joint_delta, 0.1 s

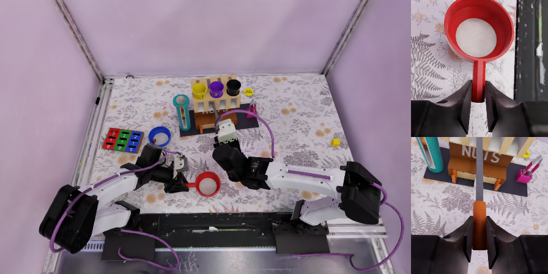R joints 66 77 47 -3 51 17, 254 -41 189, 92 17 -34, 24 -96 17, 18. L joints -26 66 19 -10 52 34, 136 105 61, -3 -86 -50, -97 -10 24, 17. Camera -180 15 967, 50 2 -86, 0 -100 -2

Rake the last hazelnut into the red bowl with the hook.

R500500500500500500482 L500489521489501499483
